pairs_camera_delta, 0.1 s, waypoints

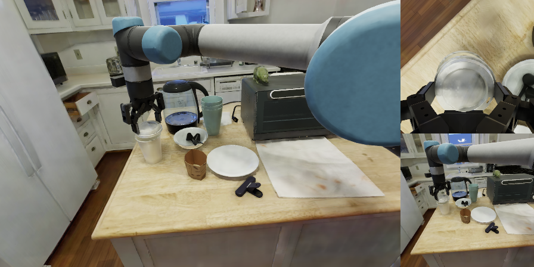R -173 -26 607, 2 85 52, 64 -42 65, 80. Camera 405, -7 -87 -49

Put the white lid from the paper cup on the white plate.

position x=+13 y=-7 z=-6 rotation rx=+0.2 ry=-0.1 rz=+0.1 grip=-1
